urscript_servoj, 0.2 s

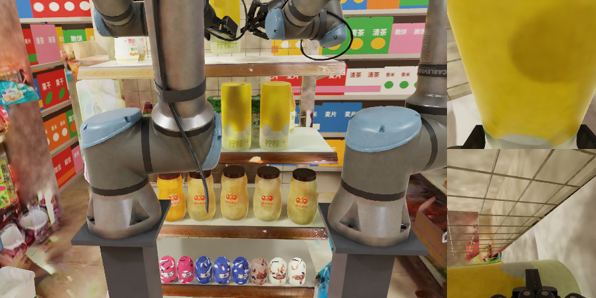R joints -67 -93 -119 5 125 68, 541 6 367, 46 80 -39, -10 -38 -92, 0. L joints -80 -70 -135 -11 61 19, 500 74 344, 79 -37 -49, -42 -91 0, 88. Camera -574 -11 380, 93 8 -36, 7 -100 -2
servoj([-1.1630, -1.6264, -2.0712, 0.0841, 2.1791, 1.1912]) # right
rq_move(254) # right
servoj([-1.3939, -1.2188, -2.3499, -0.1936, 1.0667, 0.3402]) # left
rq_move(0) # left

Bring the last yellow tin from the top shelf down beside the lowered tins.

servoj([-1.1696, -1.5887, -2.1097, 0.0826, 2.1933, 1.1855]) # right
rq_move(255) # right
servoj([-1.4296, -1.1885, -2.3737, -0.1762, 1.0914, 0.3066]) # left
rq_move(116) # left
